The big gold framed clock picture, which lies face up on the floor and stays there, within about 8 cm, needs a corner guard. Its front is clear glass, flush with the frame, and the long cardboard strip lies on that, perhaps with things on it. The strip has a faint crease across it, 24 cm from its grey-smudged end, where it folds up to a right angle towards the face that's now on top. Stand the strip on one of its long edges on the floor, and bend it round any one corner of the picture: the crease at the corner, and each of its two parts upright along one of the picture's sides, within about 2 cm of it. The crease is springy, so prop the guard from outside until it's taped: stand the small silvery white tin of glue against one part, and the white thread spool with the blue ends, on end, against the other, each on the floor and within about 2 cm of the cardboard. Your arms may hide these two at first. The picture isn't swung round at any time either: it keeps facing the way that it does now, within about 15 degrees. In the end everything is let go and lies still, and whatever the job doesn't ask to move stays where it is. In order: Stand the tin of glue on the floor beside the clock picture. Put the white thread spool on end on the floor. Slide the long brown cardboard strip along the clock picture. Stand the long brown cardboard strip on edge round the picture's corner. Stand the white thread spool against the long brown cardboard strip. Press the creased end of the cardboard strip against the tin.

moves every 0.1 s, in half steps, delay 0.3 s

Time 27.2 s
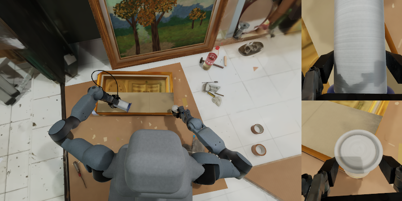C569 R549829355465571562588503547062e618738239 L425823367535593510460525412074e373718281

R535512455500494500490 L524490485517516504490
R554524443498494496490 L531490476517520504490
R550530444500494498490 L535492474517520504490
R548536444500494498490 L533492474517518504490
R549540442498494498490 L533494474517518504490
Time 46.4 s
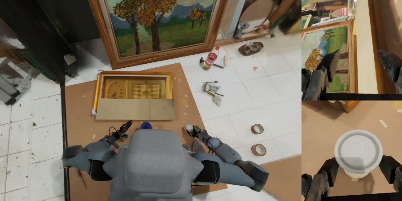C569 R579850320458572555579500561062e627722228 L455834331570510571496599491063e380742253

L498496504
L500498504
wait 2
L505512509
L510524519
L514526531
L512522535502502502500
L510518533
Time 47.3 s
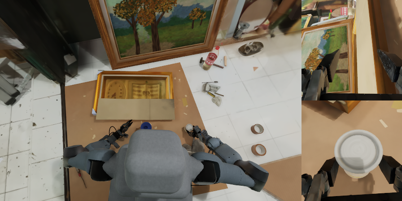C569 R579850320458572555579500561062e627722228 L455835333570509571496599491063e381743254

L505512524
L502506518
L504504516
L506502515
L506502513
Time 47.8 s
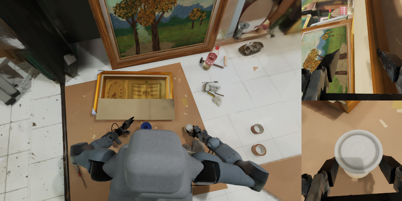C569 R579850320458572555579500561062e627722228 L458839340570509571496600492063e387748258

L504502516
L504502516
L504502516
L501502508500500500460
L500502504500500500460
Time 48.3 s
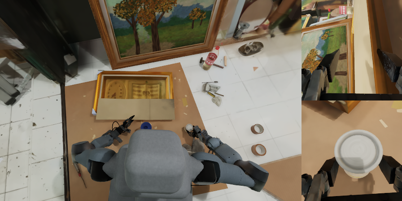C569 R579850320458572555579500561062e627722228 L459839344570509570495600492063e388749260

L500502500500500500460
L500500500500500500465
L500500500500500500477
L500500500500500500491
hold
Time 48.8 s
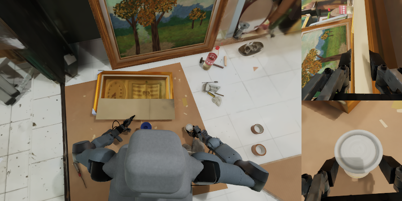C569 R579850320458572555579500561062e627722228 L459840345570509570496600492017e389749260

hold
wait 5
L512480501490500499498
L524460501480500500498
L540430499469500498498
L556410495463500496498
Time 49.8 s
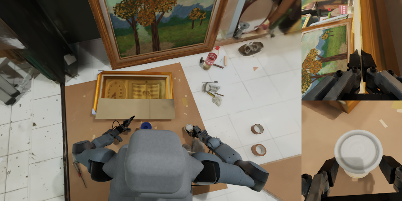C569 R579850320458572555579500561062e627722228 L460839346570510570496599490003e388747260

L568400492461502495498
L572396493463502492498
L570400500465502494498
L569402504465502494498
L571412504465500494498
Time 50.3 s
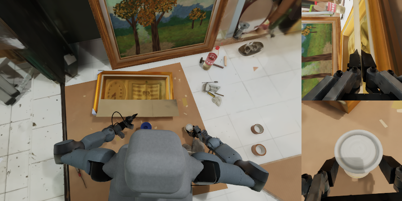C569 R579850320458572555579500561062e627722228 L468824345569533565495591459003e372730259

L569422504467500496498
L571432504467502496498
L569438506465500496498
L569444508465500496498e522526532
L571450505467500496498e529534537
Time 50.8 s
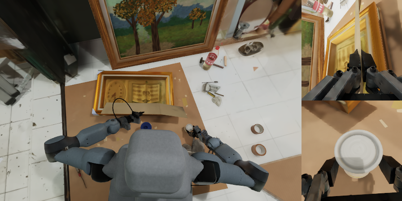C569 R579850320458572555579500561062e627722228 L483808344569553549497570429003e368721263

L566462510465498496498
L565468508465498496498
L560480511466498498498
L560490511466498498498
L558502513464498498498
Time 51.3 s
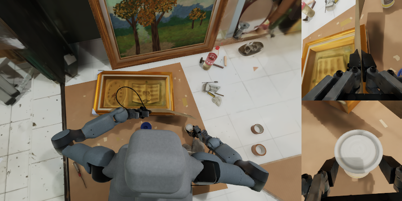C569 R579850320458572555579500561062e627722228 L500799342570566527498540408003e374727272

L556510511464498498498
L543532523474496499498
L534554528482498500498
L517546520488498501498
L509542521
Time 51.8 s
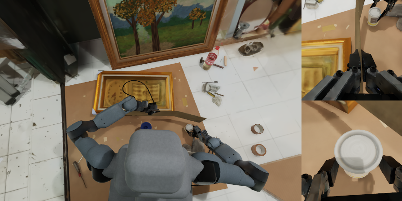C569 R579850320458572555579500561062e627722228 L515799342571570504499507400003e388736286

L505544524
L504546520
L502540516
L504532514
L503520510
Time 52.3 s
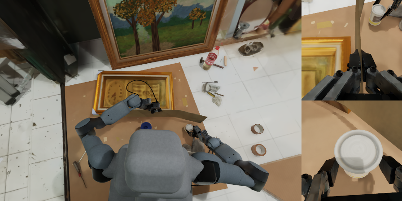C569 R579850320458572555579500561062e627722228 L519810346571570499499500400003e396740291

L501516508
L501516506
L500518504
L500516504
L503516506
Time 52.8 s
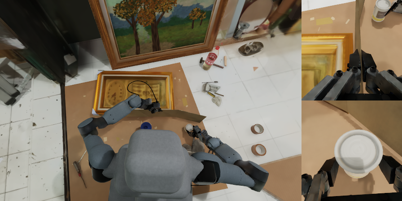C569 R579850320458572555579500561062e627722228 L520816348571571499499500400003e399742292

L503516506
L500510504
L500504504
L500504504
L500504504
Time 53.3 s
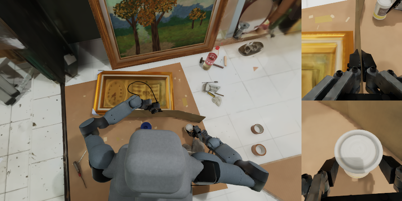C569 R579850320458572555579500561062e627722228 L520820349571570499499500400003e401743292

L498502502
L498502502
hold
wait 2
L500502500502500500540
L500502500500500500540
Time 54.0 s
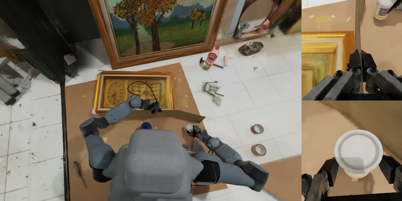C569 R579850320458572555579500561062e627722228 L520820349571570500500500400003e401743292

L500498498500500500534
L500496502500500500516
L500498502500500500505
hold
hold
hold
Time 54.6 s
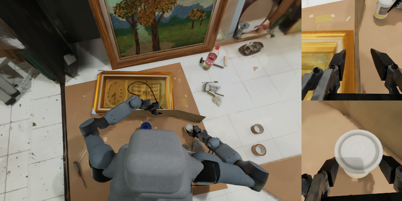C569 R579850320458572555579500561062e627722228 L520820349571571500500500400043e401743291

hold
L488476501
L476452501
L460428499502500500540
L450418490502500498540
L446444472502500496540
L449474460503498496529
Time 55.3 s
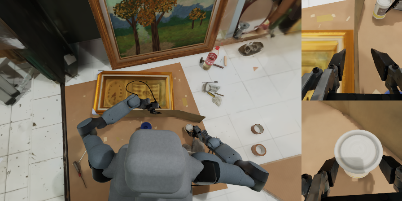C569 R579850320458572555579500561062e627722228 L516815349570571500500500400049e397740290

L454494449502498496517
L453498447500498496508
L450500450500498496500
L447504448500498496500
L450510450500498496500
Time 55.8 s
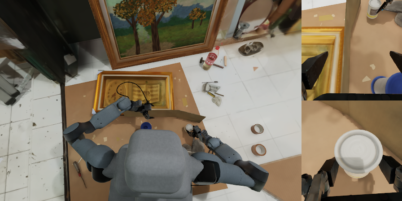C569 R579850320458572555579500561062e627722228 L502806341572569502502501400100e382733281

L450514450500498496500
L450516452500496496500
L450522452500496496500
L452526451500498496500
L452528453500498496500e479478458
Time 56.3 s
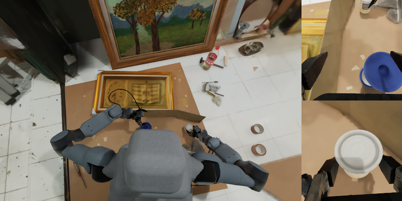C569 R579850320458572555579500561062e627722228 L489809329575567504505501400101e372726268

L455538457500496496500e485486461
L457546465
L464544470498498498500
L475530479
L484530488500498500500
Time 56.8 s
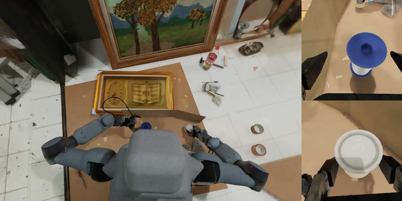C569 R579850320458572555579500561062e627722228 L478815319577563507508501400101e366720259

L493528495
L497528492
L497522494500498498500
L498520496
L500518496
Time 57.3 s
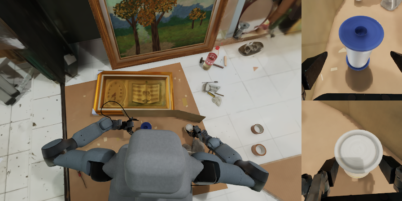C569 R579850320458572555579500561062e627722228 L473823315578562508509501400101e366721257

L500516496
L500516496
L500514496
L500508498
hold
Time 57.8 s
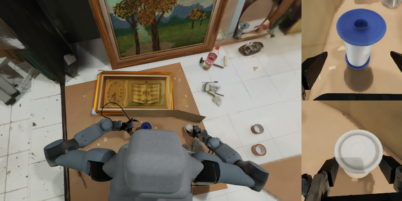C569 R579850320458572555579500561062e627722228 L473827315578562508510501400101e367723256

hold
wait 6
L516510498
L530522498
L540528499
L537530504
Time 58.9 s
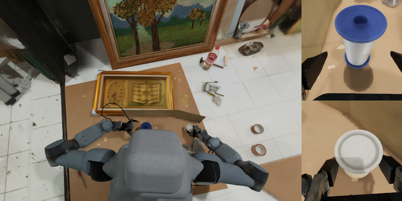C569 R579850320458572555579500561062e627722228 L473829315578562508510501400101e368725257

L531524504
L521518504500498500500
L515514504
L514514502
L514512500
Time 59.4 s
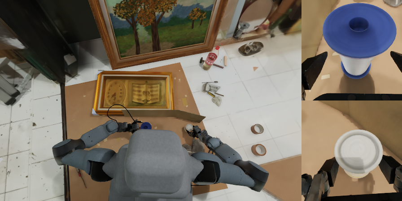C569 R579850320458572555579500561062e627722228 L482835314578561508510501400101e373732258

L512510503
L510508503
L508508503
L508510503
L506506503
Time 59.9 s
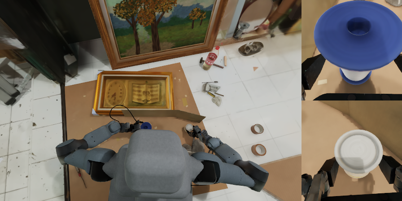C569 R579850320458572555579500561062e627722228 L486838314578561508510501401101e376735259

L502502504500500500460
L498500504500500500460
L500500504500500500460
L500500502500500500460
L500500502500500500460
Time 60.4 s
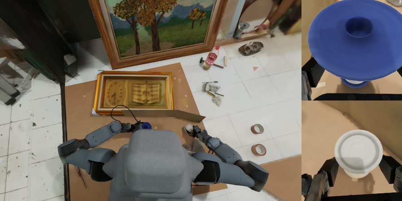C569 R579850320458572555579500561062e627722228 L487840314578561508510501401083e377737259

L500500502500500500460
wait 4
L487482508500490500490
L473464513500480500490
L454464520500476498490
L447472525502474498490
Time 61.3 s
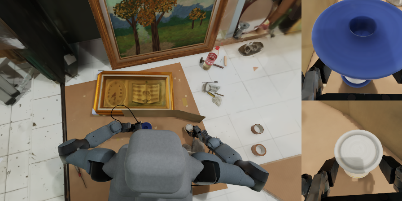C569 R579850320458572555579500561062e627722228 L487840315578562509512500401074e376736259

L450484522502480500490
L452488522500480498490
L445490531500476498490
L441494527502478500490
L441494527502478500490
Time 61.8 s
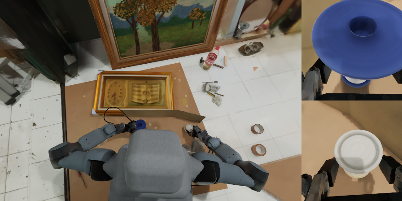C569 R579850320458572555579500561062e627722228 L474835321574562525532500405074e370728253

L437496530500476500490
L439498530500478500490
L451502530502480500490
L461504529502484500490
L469504526500488500490
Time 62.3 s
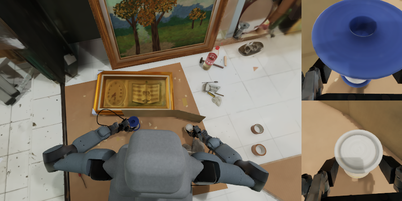C569 R579850320458572555579500561062e627722228 L459834328567562541552500414074e367723249

L479500523502490500490
L489504522e507514493
L498506518
L498506520
L498504518
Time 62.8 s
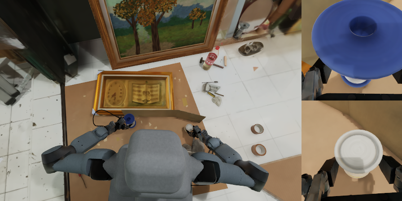C569 R579850320458572555579500561062e627722228 L451836334562562549562500421074e366723248

L498502518
L500500516
L500502516
L502502516
L501500512
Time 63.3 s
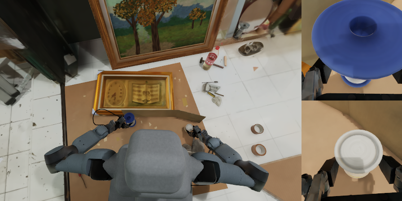C569 R579850320458572555579500561062e627722228 L450839337562562549562500422074e368726248

L501496508
L500494504
L500494504
L500494504
L500496504
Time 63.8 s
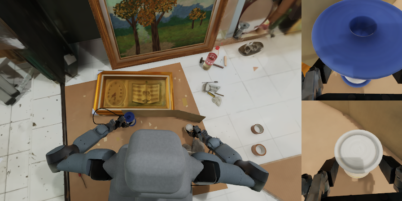C569 R579850320458572555579500561062e627722228 L450839339562562549562500422074e369728249

L500496502
L500496502
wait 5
L500500500500500500523
L500500500500500500523
L500500500500500500520
L497506494498500500507
L499506494
L498506496
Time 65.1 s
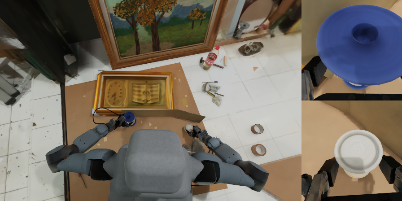C569 R579850320458572555579500561062e627722228 L451838340562561550562501422092e369728249

L498506496
L500504498
R512506515500498500490 L493490491
R526514531 L484478486
R531510559502498500490 L476468481
R527502573 L476462481
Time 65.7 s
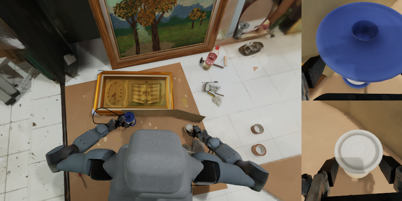C569 R579850320457572555579500561062e627723228 L450839339562561549562500422096e369727249

R521496570502498500490 L482468482
R520494568 L482468482
R521496574500498498490 L479464480
R518496568 L480468482
R513496571502498500490 L484470484
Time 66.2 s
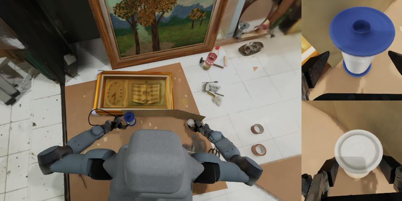C569 R584852333455572553577501563062e624729234 L444832334562561549562500422096e364717247

R509500571 L484468482
R508498564502498500490 L484474486
R500496566 L495486493
R494500569500498498490 L502494500
R487496562 L502496502
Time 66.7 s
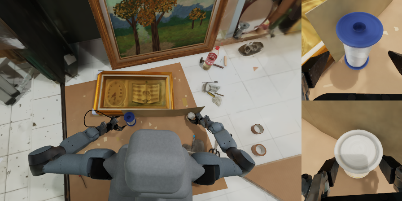C569 R586852349454572552576501565062e619736244 L438824330562561549562500422096e360707247

R483496562502498500490 L502498502
R477502563
R473498560502498502490
R471496558502496500490
R469502560
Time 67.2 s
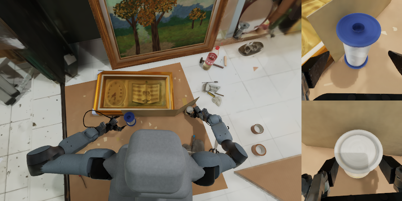C569 R583852363454572551574500567062e614741255 L438823329562561549562500422096e360705247

R467498558e463520545
R463498557500498502490
R465498559
R467496556502498500490
R465500546
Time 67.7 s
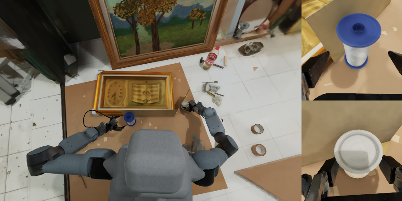C569 R574853377452572550572500569062e606745266 L438823329562561549562500422096e360705247

R468504538
R468502532500498500490
R473500527
R488498518
R487500512
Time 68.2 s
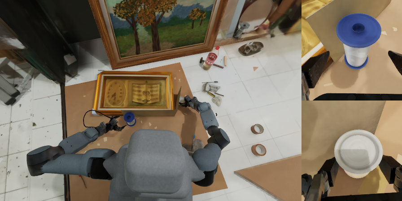C569 R565854388451572550572500570062e597748276 L438823329562561549562500422096e360705247

R485502508
R481502508
R483502508
R487502510
R485502508
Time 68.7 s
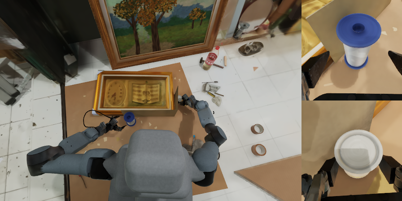C569 R561854391451572549571500570062e593748280 L438823329562561549562500422096e360705247

R485502506
R490502503
R494502501
R494502501
R496502498
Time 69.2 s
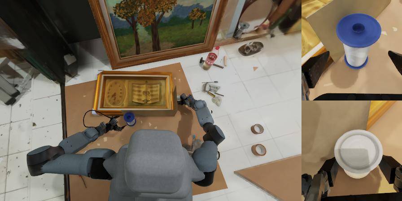C569 R558855393451572550571500570062e591748282 L438823329562561549562500422096e360705247

R496502498
R496502498
R496502498
R496502498
R496502498
R496502498
R496502498500498500514
R496502498500498500512
R496502498498500500510
hold
R496498500
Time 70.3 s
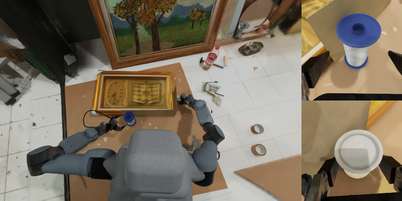C569 R558855393451572550571500570066e591748282 L438823329562561549562500422096e360705247

R496496500
R496498500
R507478489
R518458480
R532438468
R548428460
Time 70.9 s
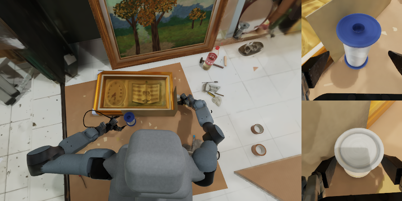C569 R558855392451572549571500570072e592748281 L438823329562561549562500422096e360705247

R556422463
R555418471
R551422486
R552430496
R534460502
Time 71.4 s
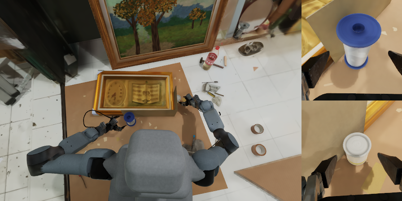C569 R566838384450572548571501571072e608743268 L438823329562561549562500422096e360705247

R522488501
R512502499
R514502500
R514502500
R514502500
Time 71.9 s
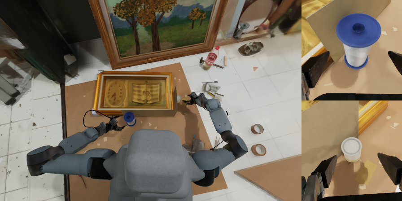C569 R572827383450572549570501571072e615737264 L438823329562561549562500422096e360705247

R512502501
R510502501
R506502499
R504502500
hold
hold
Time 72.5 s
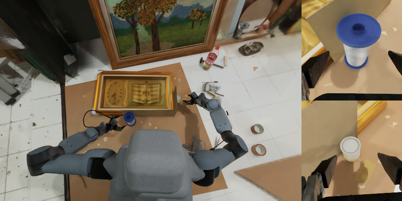C569 R573827383451572549571501571072e615737263 L438823329562561549562500422096e360705247

hold
hold
hold
hold
hold
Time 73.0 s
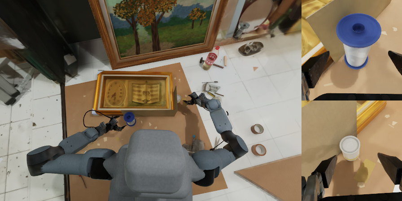C569 R573827383451572549571501570072e615737263 L438823329562561549562500422096e360705247

hold
hold
hold
hold
hold
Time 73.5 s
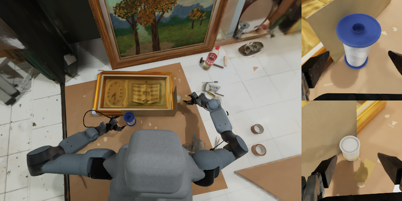C569 R573827383451572549571501570072e615737263 L438823329562561549562500422096e360705247

hold
hold
hold
hold
hold
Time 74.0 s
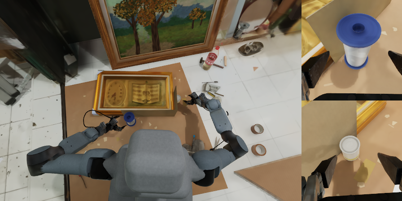C569 R573827383451572549571501570072e615737263 L438823329562561549562500422096e360705247

done
